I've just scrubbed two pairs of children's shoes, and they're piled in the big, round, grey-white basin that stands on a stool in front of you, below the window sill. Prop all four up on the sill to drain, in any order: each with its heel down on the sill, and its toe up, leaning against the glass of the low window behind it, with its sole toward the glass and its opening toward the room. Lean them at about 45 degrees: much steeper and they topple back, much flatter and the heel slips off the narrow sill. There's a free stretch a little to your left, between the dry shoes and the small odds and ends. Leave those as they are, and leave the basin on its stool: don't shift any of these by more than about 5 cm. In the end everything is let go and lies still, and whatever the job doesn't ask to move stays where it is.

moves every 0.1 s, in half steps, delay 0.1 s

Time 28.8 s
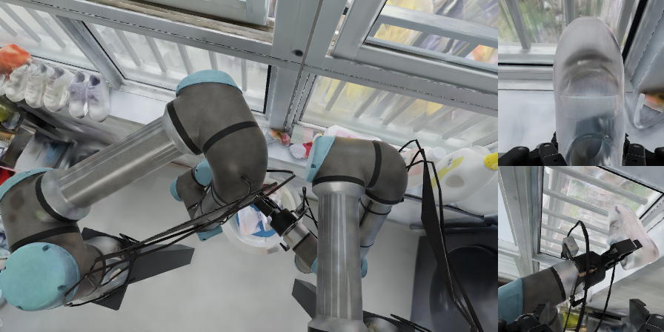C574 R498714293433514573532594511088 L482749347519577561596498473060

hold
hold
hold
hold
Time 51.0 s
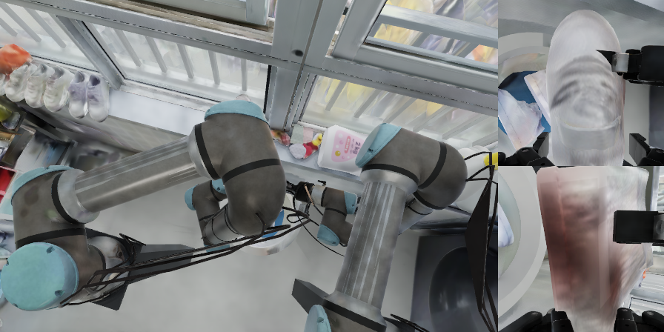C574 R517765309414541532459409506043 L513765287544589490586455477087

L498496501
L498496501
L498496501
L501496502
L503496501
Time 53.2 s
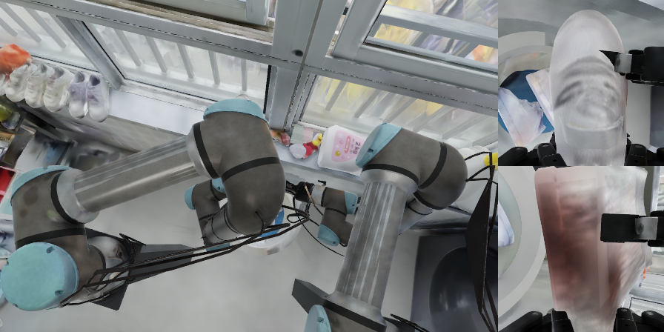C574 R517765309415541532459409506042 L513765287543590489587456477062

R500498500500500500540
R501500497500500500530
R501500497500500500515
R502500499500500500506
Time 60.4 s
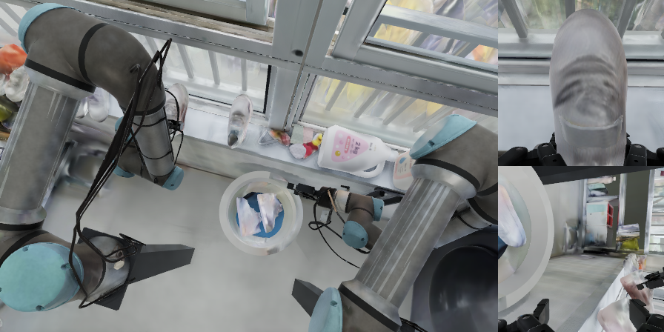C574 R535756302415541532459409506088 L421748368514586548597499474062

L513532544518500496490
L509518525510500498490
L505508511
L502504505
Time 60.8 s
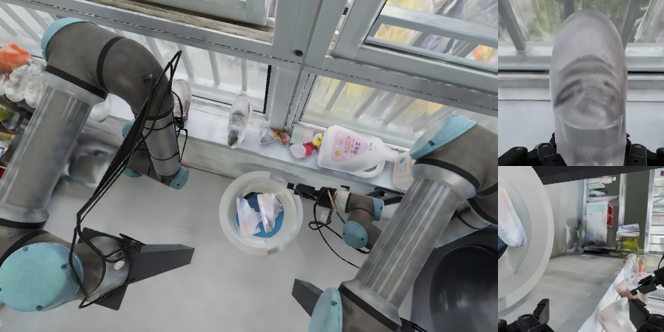C574 R535756302415541532459409506088 L423752374515581556597499474062

hold
hold
hold
hold
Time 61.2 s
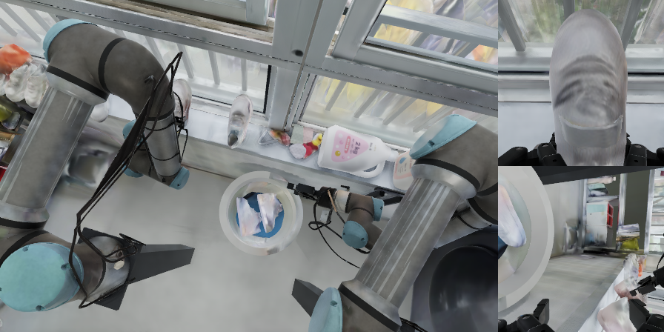C574 R535756302415541532459409506088 L423753375516581557597500474062

hold
L499498498500500500525
L498496496500500500526
L498486490500500500526
L495476485500500500526
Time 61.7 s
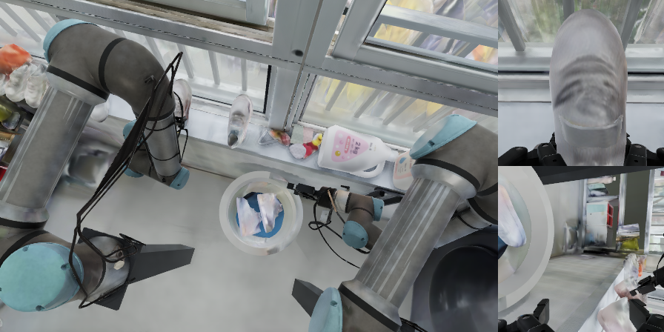C574 R535756302415541532459409506088 L423753375516581556597500474062

L495468480500500500524
L494462476500500500508
L493460475
L492458473
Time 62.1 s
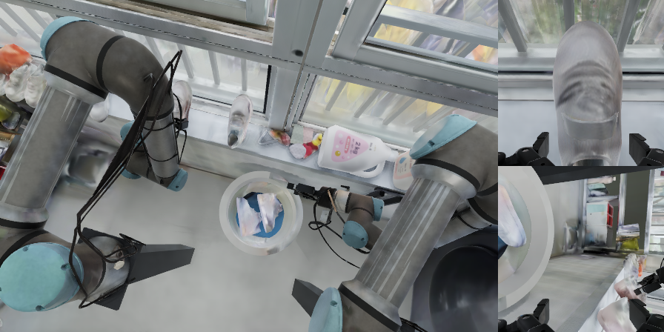C574 R535756302415541532459409506088 L423750372516581556596500474087

L494462476
L494462476
L494462476
L493460475
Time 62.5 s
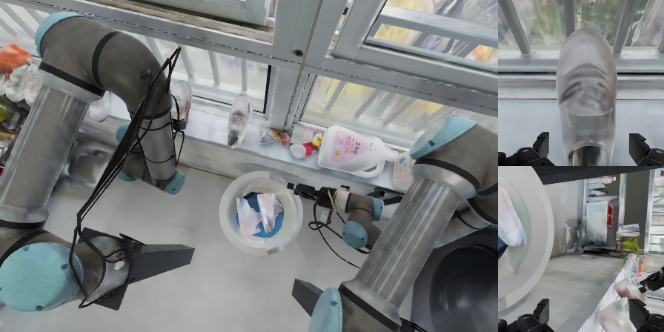C574 R535756302415541532459409506088 L422745369516581556596500474087

L492460473
L492458473
L492458473
L494462476
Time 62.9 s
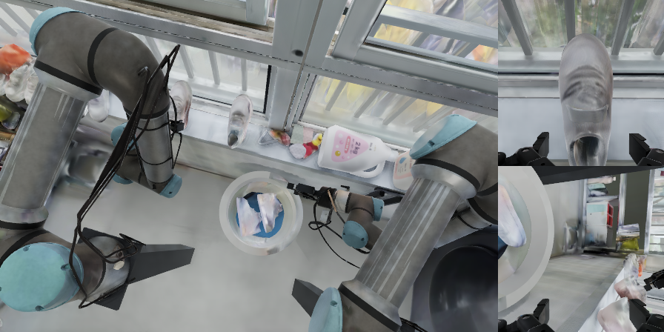C574 R535756302415541532459409506088 L421741366516581556596500474087

L494472483
L498482490
L498490495
L499494498
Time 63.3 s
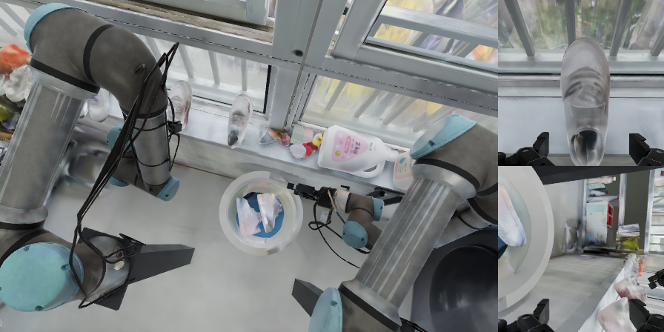C574 R535756302415541532459409506088 L420737364516581556596500474087

hold
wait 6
R494512496499498498500
R477540488494490492500
R453582477487478482500
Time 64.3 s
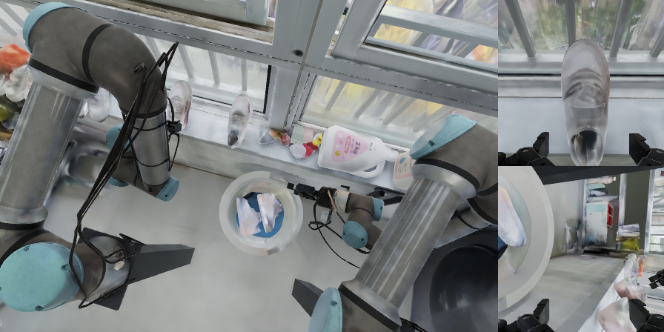C574 R535757302415541532459409506088 L420737364516581556597500474087

R427632465479464468500
R407680454472454453500
R394720449469448437500
R388746452472448423500
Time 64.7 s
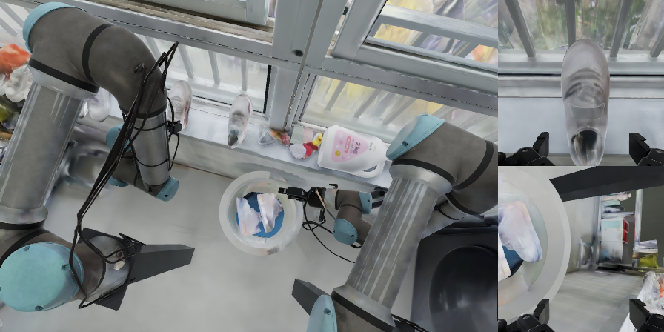C574 R527770298417553517448415507088 L420737364516581556597500474087

R414696464480460437500
R415698472489464431500
R413694482498470426500
R404698491506474421500
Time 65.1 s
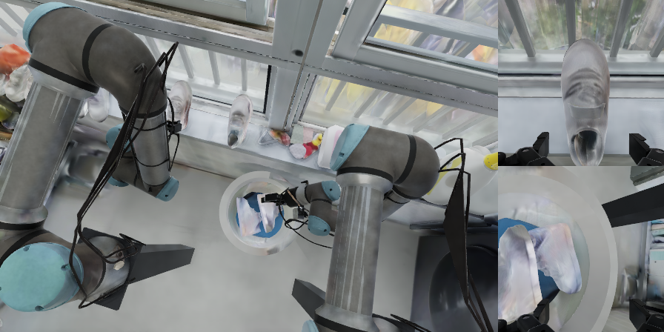C574 R516796293434575496425434502088 L420737364516581556597500474087

R394690499516478418500
R391666507525484425500
R395634510530490436500
R406602511532494448500
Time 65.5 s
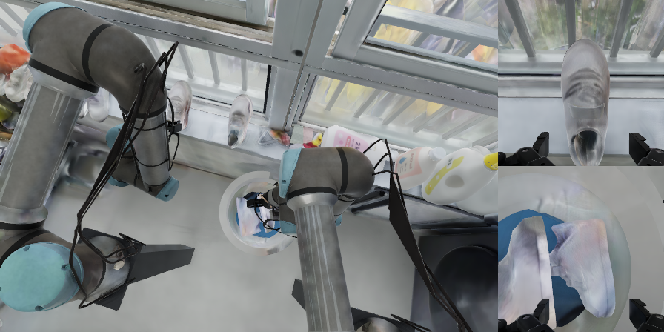C574 R504819292463593494408462491088 L420737364516581556597500474087

R427568509526498464500
R450542505519498478500
R470524502512500488500
R483512501506500495500
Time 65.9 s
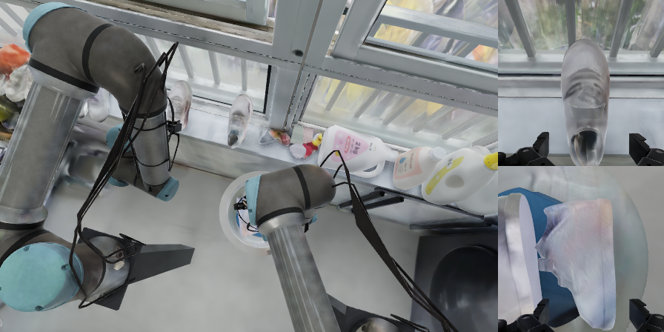C574 R495829293479598504403480486088 L420737364516581556597500474087

R491506500
R496504500
hold
hold
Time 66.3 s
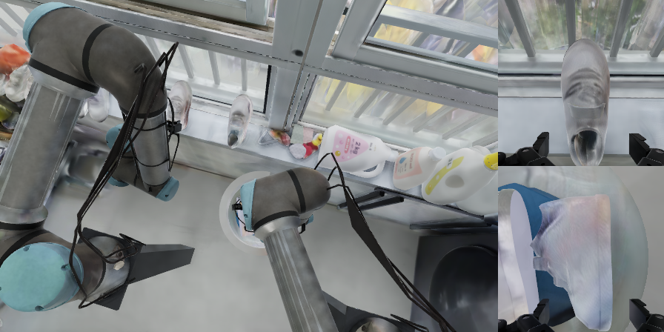C574 R493830294481598506403482486088 L420737364516581556597500474087

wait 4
R499510503
R498522505
R494534507
R494534507
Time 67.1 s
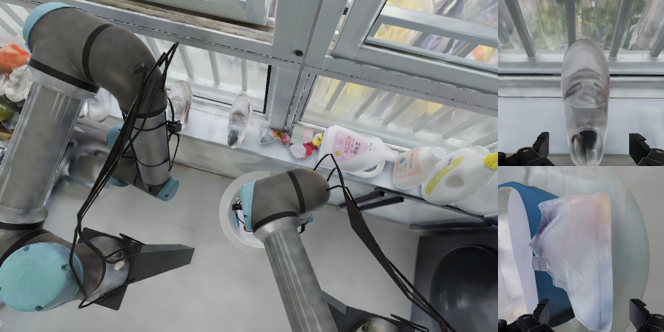C574 R493831294481598507403482486088 L420737364516581556597500474087

R494538505
R491540504
R491544504
R491544504
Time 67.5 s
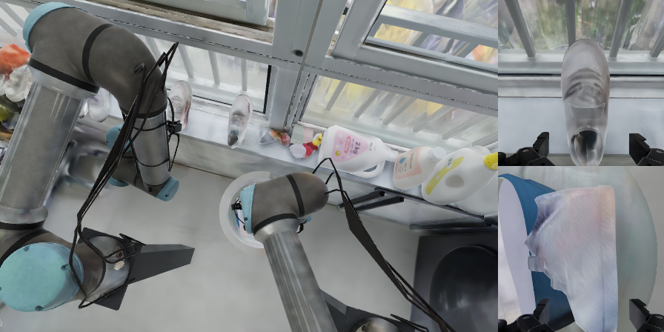C574 R492836295481598507403482486088 L420737364516581556597500474087

R492544501
R492540501
R492538501
R494534501
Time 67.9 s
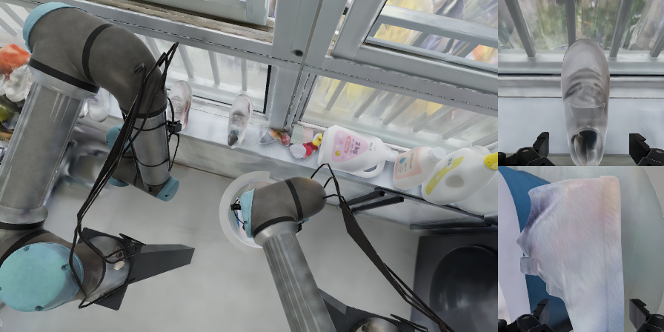C574 R491841295481598507403482486088 L420737364516581556597500474087

R496524502
R498516501
R498510501500500500460
R500506500500500500460
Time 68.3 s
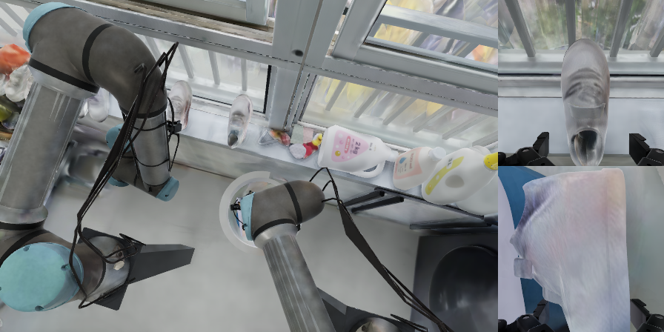C574 R491844295481598507403482486088 L420737364516581556597500474087

R500504500500500500460
hold
R499500498500500500460
R500500500500500500460
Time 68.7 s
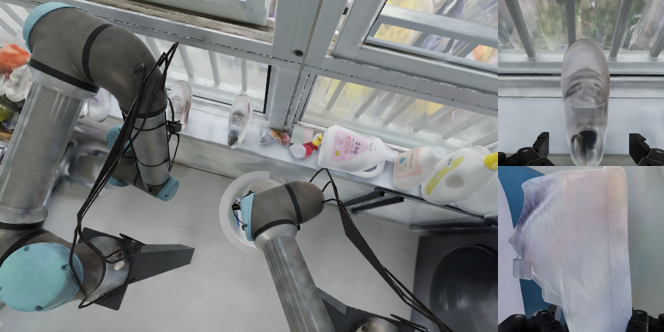C574 R490845295481598507403482486057 L420737364516581556597500474087

R499498498500500500460
R500498500500500500460
R499486498500500500460
R500474500500500500460
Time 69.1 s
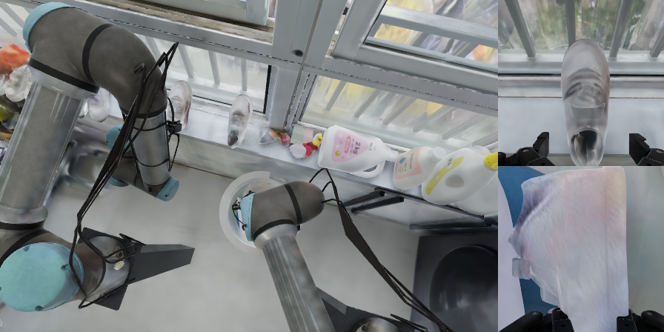C574 R490845295481598507403482486042 L420737364516581556597500474087

R500464500500500500460
R498454505500500500460
R498450505
R498458505
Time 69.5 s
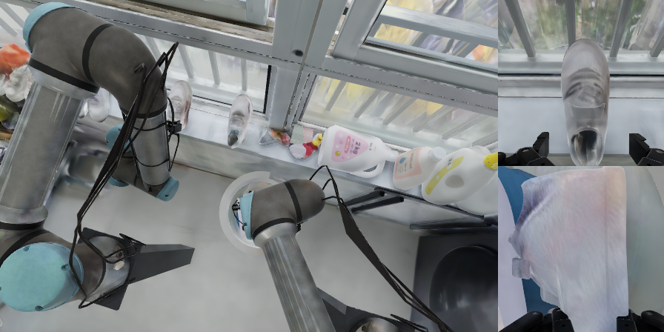C574 R491842294481598506403482486042 L420737364516581556597500474087

R498470505
R498480505
R498488505
R499492507
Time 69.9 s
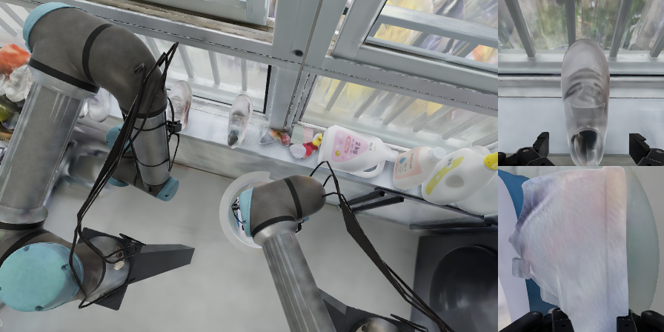C574 R491838294481598506403482486042 L420737364516581556597500474087

R499494507
R498496505
R500498504
hold
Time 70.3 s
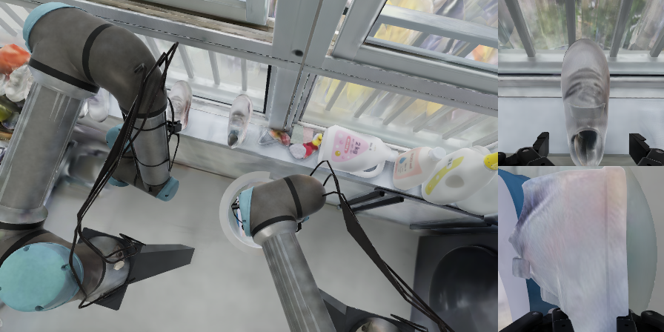C574 R490837295481598506403482486042 L420737364516581556597500474087

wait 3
R503498501498502501490
R508492503495510502490
R519480507488520503490
R530466508480534505490
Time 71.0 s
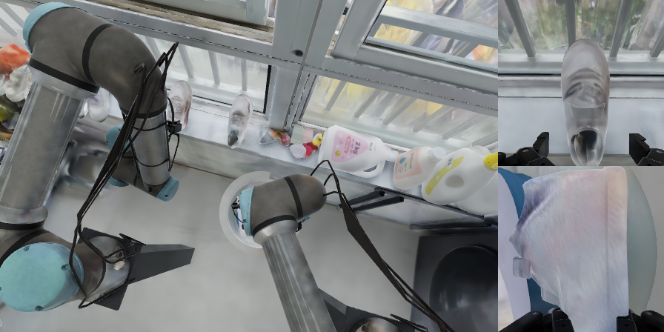C574 R491837295481598506403482487042 L420737364516581556597500474087

R542448512471550504490
R556432512463564506490
R568412511454580505490
R580396508448592506490
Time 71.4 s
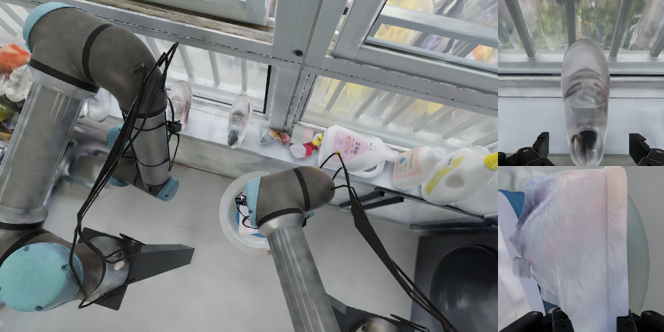C574 R495831297479598499402480507041 L420737364516581556597500474087

R589378502441602505490
R594360495436612505490
R598344484429620503490
R598328474425626503490
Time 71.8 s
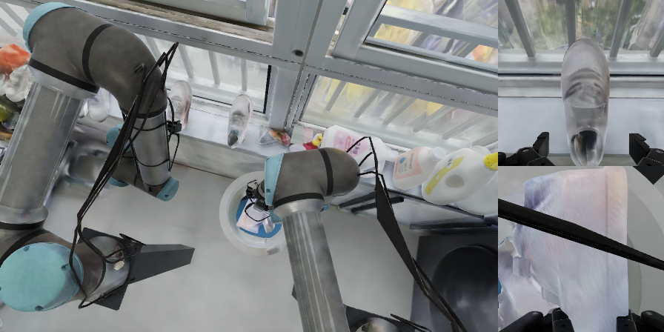C574 R506818298474596486415484550041 L420737364516581556597500474087

R595316464419628501490
R591306455417630500490
R584300447414630499490
R576296440412628500490
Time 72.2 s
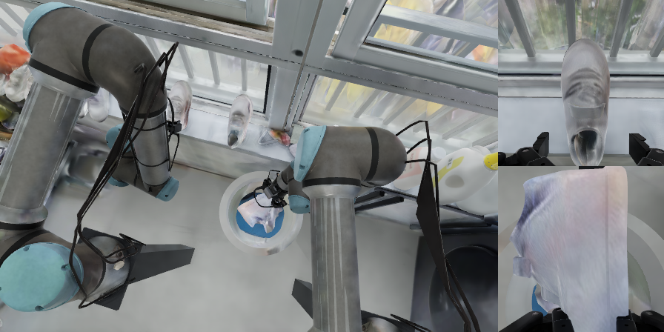C574 R517796295462589473453507588041 L420737364516581556597500474087

R567298435412624500490
R557300433412618500490
R547308433415610501490
R538320437418600502490
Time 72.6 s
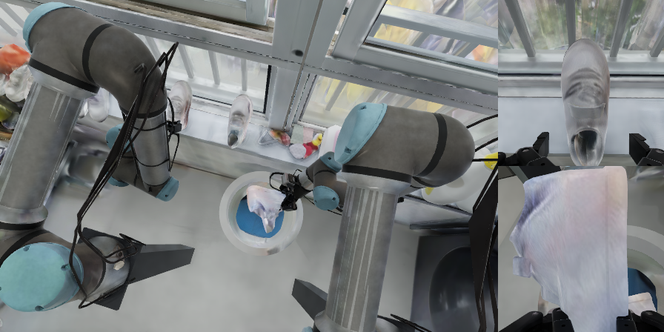C574 R526772288446578467501540592041 L420737364516581556597500474087

R528334441424590501490
R520354447431578503490
R514374454440566503490
R510400463451552502490
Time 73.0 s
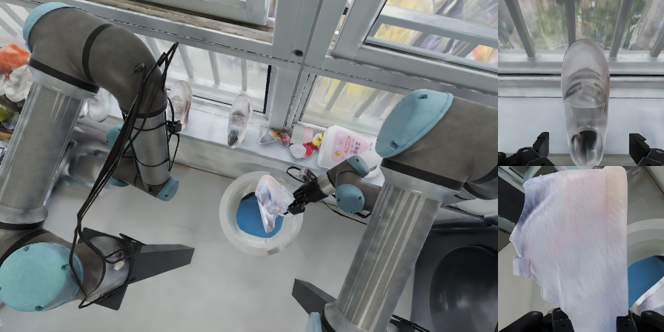C574 R530752281433566467532566568041 L420737364516581556597500474087

R506426473464538503490
R503454481477524502490
R500472489487514501490
R499486494494508501490
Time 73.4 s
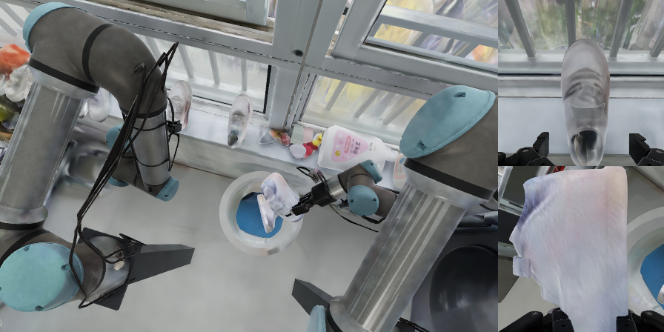C574 R531743277427561469542576549041 L420737364516581556597500474087

R498492496
R498496496
hold
hold
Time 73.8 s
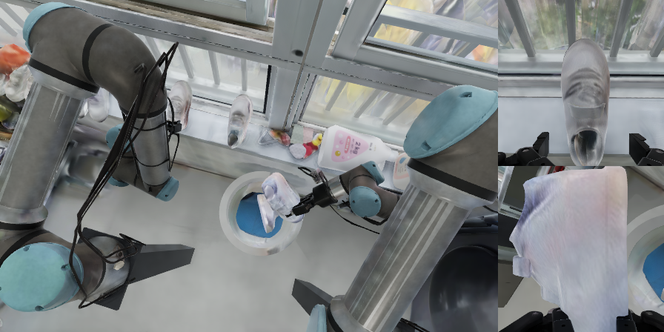C574 R531741277426560470543577547041 L420737364516581556597500474087

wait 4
L508500499501504502500
L532498492501514508500
L567494483504532518500
L610490470509552529500
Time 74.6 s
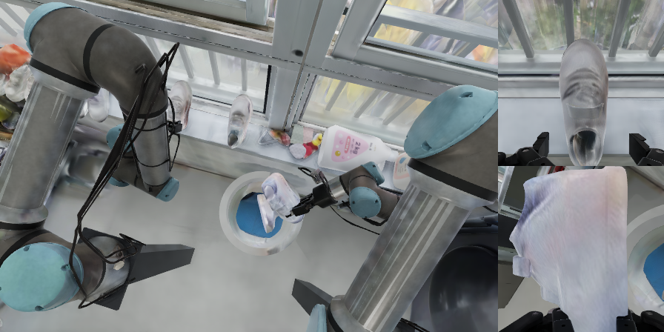C574 R531741276426560470543577546041 L422737363516581556596501472087

L652484453511574539500
L691478432516594550500
L721472407520610559500
L741466383527626565500
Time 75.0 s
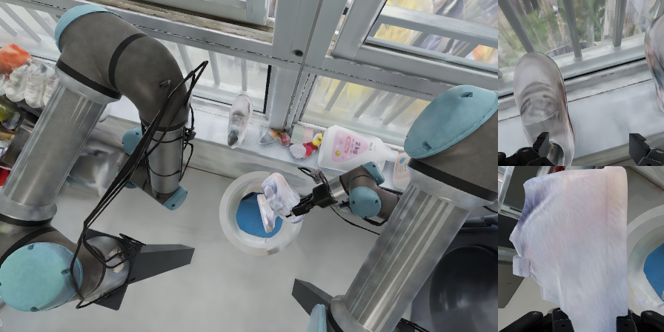C574 R531741276426560470543577546041 L438735359519581555583516447087

L690472401523600551500
L695470382527608556500
L698466360533616558500
L709460331539630563500
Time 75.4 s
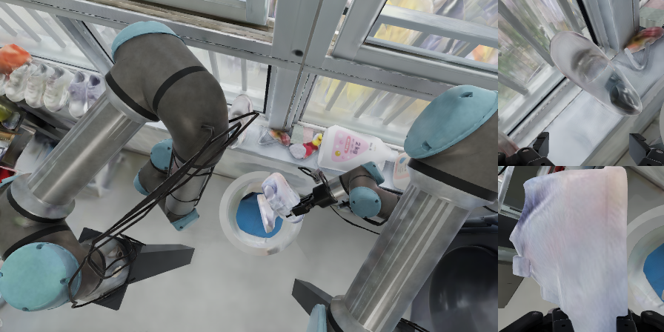C574 R531741276426560470543577547041 L464731346525581553545538419087

L665468360533604549500
L661464342538610551500
L653462328540612550500
L652456311545618552500
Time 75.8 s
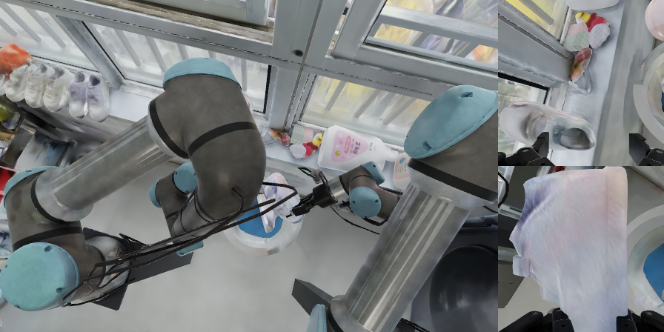C574 R531741276426560470543577547041 L486727328531580551493555417087

L644454299549620550500
L627456305549614546500
L604460322546602539500
L580466350540584530500
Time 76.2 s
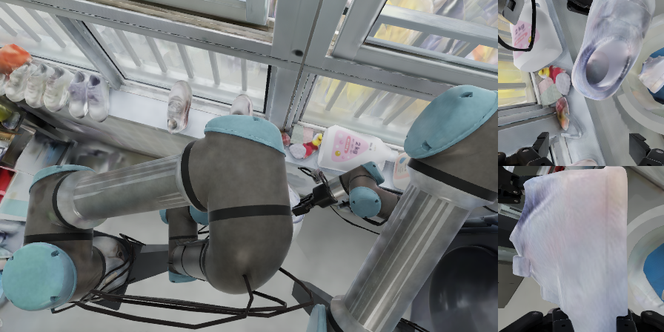C574 R531741276426560470543577547041 L503722305539578549446563444087

L556474389530562522500
L533482428519540513500
L519490459510522508500
L508494479506512504500
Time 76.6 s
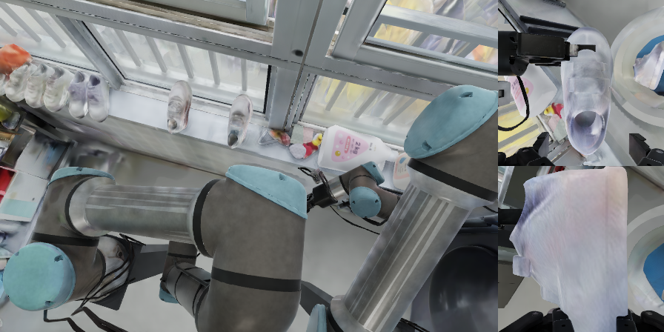C574 R531741276426560470543577547041 L511719290545576547427562471087

L504496489503506503500
L502498495
hold
hold
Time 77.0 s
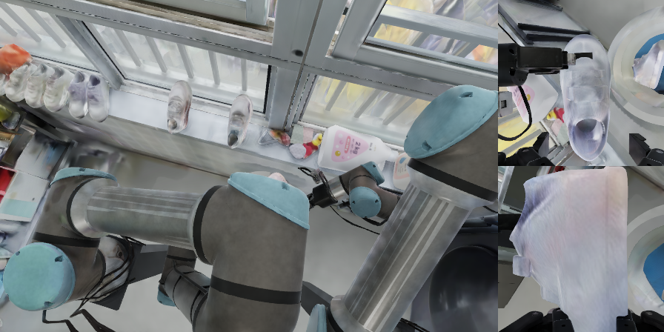C574 R531741276426560470543577547041 L512718289546576547425561475087

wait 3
L515526515
L545574541497500497500
L559598559
L552588551
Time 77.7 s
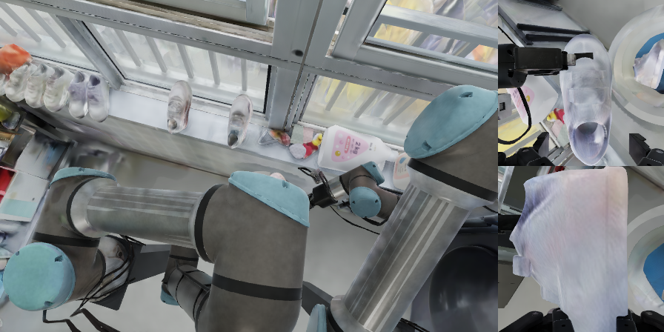C574 R531741276426560470543577547041 L514721290546576546425561475087

L537564538
L520536524
L510520513
L505510506
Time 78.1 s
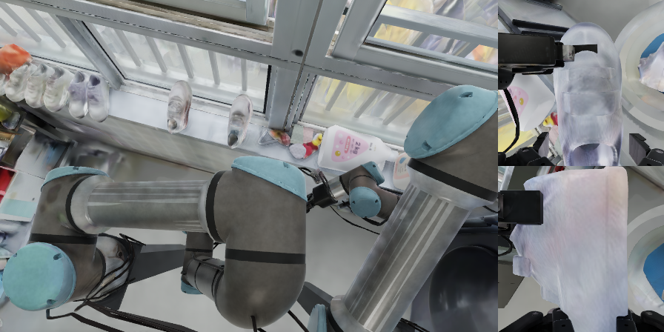C574 R531741276426560470543577547041 L519730295547576546425562474087

L502504504
hold
hold
L497498499
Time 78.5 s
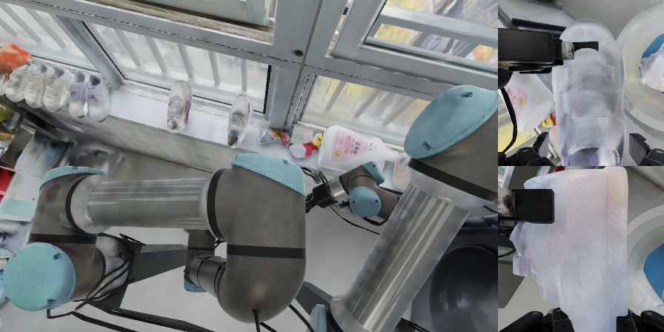C574 R531741276426560470543577547041 L520731296547576545426562474087

L498498496
L497498497
hold
hold
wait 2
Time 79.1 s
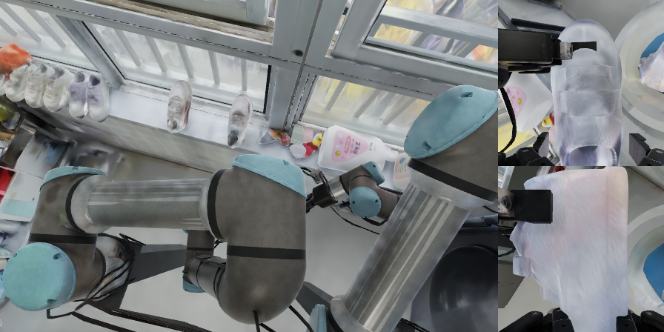C574 R531741276426560470543577547041 L519731296547576545426562474087

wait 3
L503500501499500498460
L503500501499500498460
L503500501499500498460
hold
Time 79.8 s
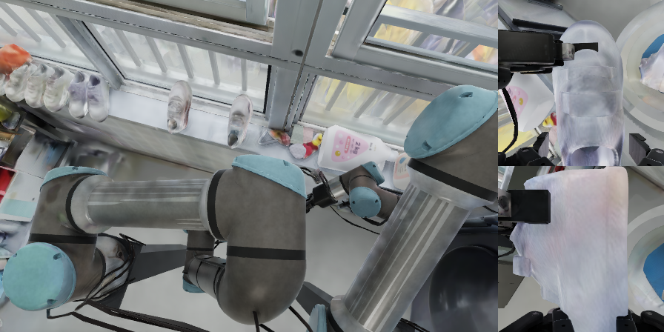C574 R531741276426560470543577547041 L519730295547575545426562474082

L498504501500500500460
L498502501500500500460
L500502500500500500460
L500500500500500500460
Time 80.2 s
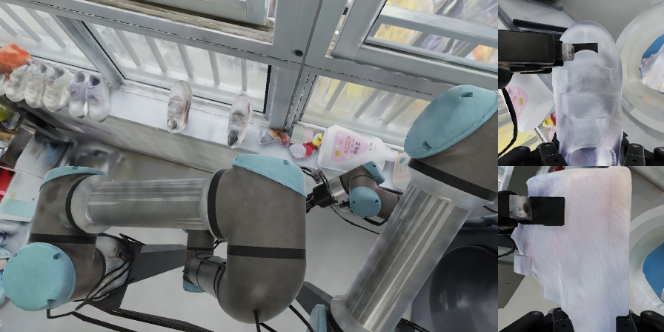C574 R531741277426560470543577547041 L519730296547575545426562474059

L500500500500500500460
R500500500500500500540
R500500500500500500540
R500500500500500500540
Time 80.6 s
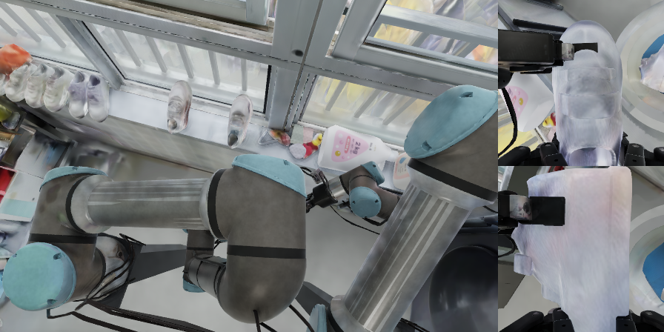C574 R531741277426560470543577547041 L519731296547575545426562474058

R500500500500500500540
R500500500500500500540
R500500500500500500532 L500500500500500500460
R500500500500500500517 L500500500500500500460
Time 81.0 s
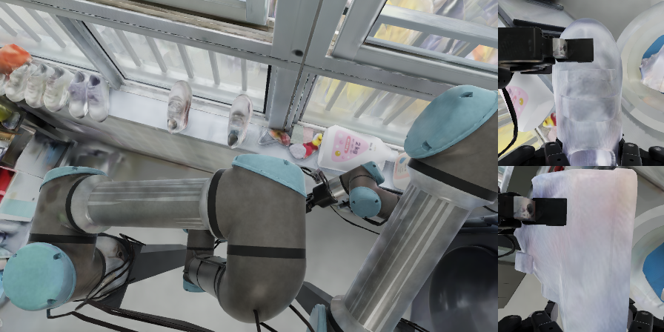C574 R531741277426560470544577547076 L519730296548575545426562474052

R500500500500500500507 L500500500500500500460
R500500500500500500507 L500500500500500500460
hold
hold
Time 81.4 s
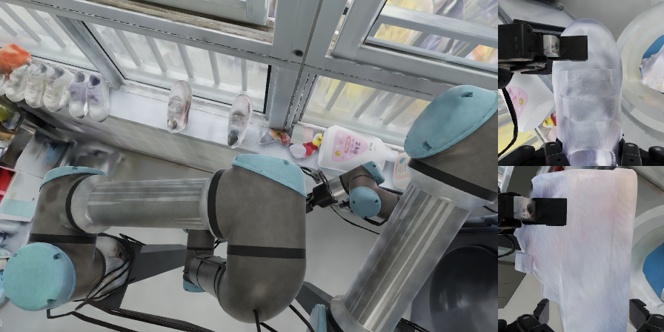C574 R531741277426560470544577547088 L519730296548575545426562474052

hold
R520484511
R564450530
R611412547
R624400552
R601418540
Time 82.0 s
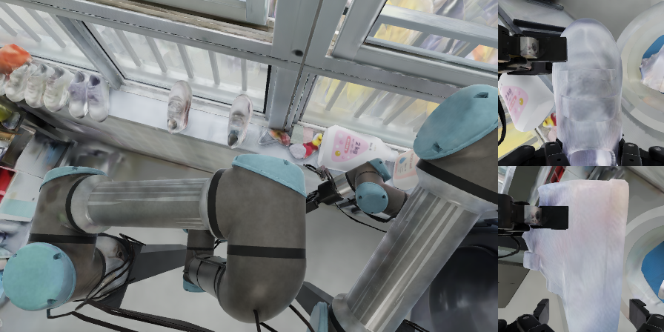C574 R537737279426560470543577546088 L519730296548575545426562474052

R569442526
R539466513
R521482508
R511492506
